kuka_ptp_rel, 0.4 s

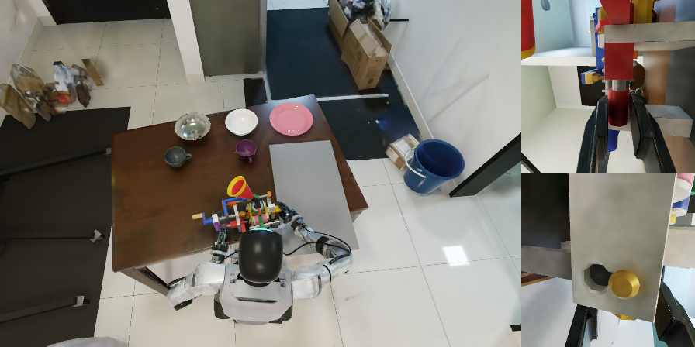R joints -46 -57 82 6 -18 4 -19, 350 -65 74, 74 61 -27, 27 9 96, 42. L joints 8 34 -56 -8 49 45 49, 242 151 94, 99 -8 12, 12 6 -99, 19. Camera -181 -16 1235, 51 3 -86, 7 -100 0

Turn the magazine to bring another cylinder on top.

R: PTP_REL {A1 -0.70, A2 -0.76, A3 -1.03, A4 -1.07, A5 1.33, A6 -0.55, A7 4.28}
R: GRIP(43.8)
L: GRIP(6.8)
